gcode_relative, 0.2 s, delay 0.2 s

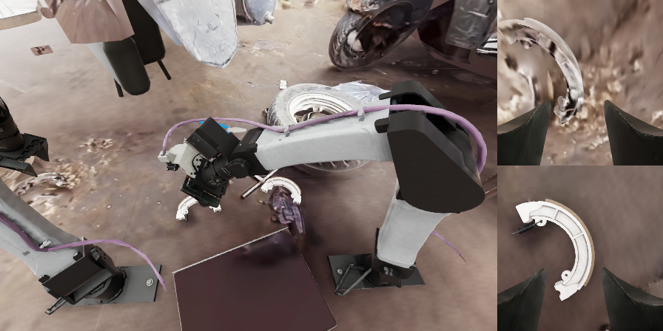R 200 105 60, 12 62 -77, 98 -21 -1, 55. L 310 601 70, 4 45 -89, 100 -4 2, 54. Camera -81 10 551, 61 -5 -79, -5 -100 2

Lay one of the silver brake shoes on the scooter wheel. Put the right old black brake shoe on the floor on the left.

T1 G91 G1 X1.6 Y3.8 Z-7.8 A0.1 B-0.1 C-0.1 S55.3
T2 G91 G1 X2.1 Y3.4 Z-7.8 A0.2 B-0.2 C0.2 S53.9
